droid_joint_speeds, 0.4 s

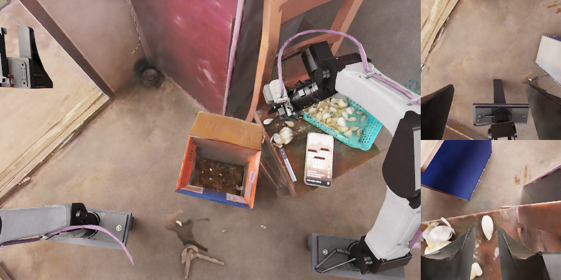R joints 20 125 91 -55 -51 -89, 351 -121 45, -25 73 -64, 94 33 1, 26. L joints 11 86 110 -87 5 9, 280 407 308, 46 0 -89, 1 -100 1, 87. Camera 67 -1 735, 27 7 -96, 10 -99 -4

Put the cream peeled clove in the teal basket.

[0.03, -0.36, -0.54, 0.77, 0.14, 0.80, 0.70, 0.00, 0.00, 0.00, 0.00, 0.00, 0.00, 0.00]
